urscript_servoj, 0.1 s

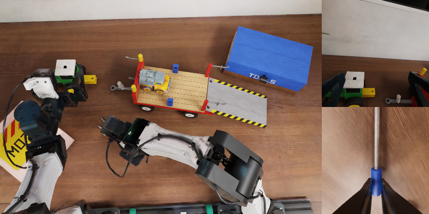R joints 60 118 80 -45 2 4, 210 96 29, 8 10 -99, 82 -57 1, 15. L joints 14 73 27 39 23 -7, 390 283 234, 98 -14 -11, -12 -98 17, 98. Camera 23 28 898, 36 -2 -93, -4 -100 0
servoj([1.0428, 2.0638, 1.3982, -0.7824, 0.0342, 0.0654]) # right
rq_move(217) # right
servoj([0.2487, 1.2772, 0.4770, 0.6839, 0.3998, -0.1234]) # left
rq_move(4) # left

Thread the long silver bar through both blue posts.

servoj([1.0660, 1.9528, 1.3554, -0.7999, 0.0620, 0.2708]) # right
rq_move(255) # right
servoj([0.2850, 1.2233, 0.4605, 0.6129, 0.6248, -0.0185]) # left
rq_move(3) # left
